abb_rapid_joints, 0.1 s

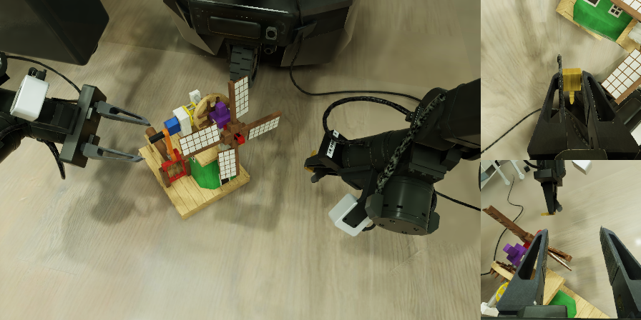R joints 28 89 -45 -38 57 -55, 272 -43 281, -4 100 -8, 92 0 -40, 44. L joints -8 84 -33 -19 -31 3, 181 203 178, -25 -60 -76, 4 -79 61, 15. Camera 516 163 642, -56 -14 -82, -25 97 0
T_ROB_R: MoveAbsJ [27.9,88.6,-44.6,-38.2,57.4,-54.9], vmax, fine, tool0;
T_ROB_R: g_MoveTo 44.5;
T_ROB_L: MoveAbsJ [-8.0,83.9,-32.9,-19.1,-30.8,2.9], vmax, fine, tool0;
T_ROB_L: g_MoveTo 15.2;

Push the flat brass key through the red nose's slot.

T_ROB_R: g_MoveTo 45.4;
T_ROB_L: MoveAbsJ [-7.5,84.0,-31.5,-21.3,-35.2,10.8], vmax, fine, tool0;
T_ROB_L: g_MoveTo 0.0;
